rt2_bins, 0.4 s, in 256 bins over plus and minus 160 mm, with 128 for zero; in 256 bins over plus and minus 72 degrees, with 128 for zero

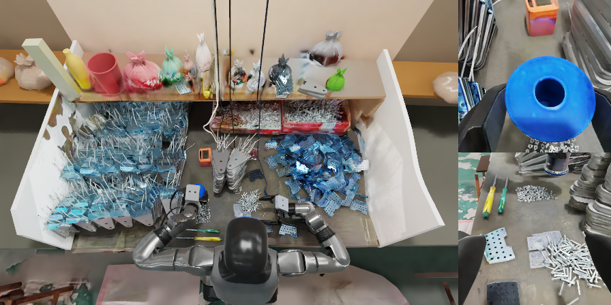R 202 -64 117, 3 95 -31, 100 -4 -1, 81. L 274 188 103, 83 -7 -56, -8 -100 -1, 61. Camera -107 45 1157, 47 2 -88, 4 -100 0

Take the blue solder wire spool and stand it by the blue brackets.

0 128 128 128 128 128 128 1 124 127 130 128 128 124 192
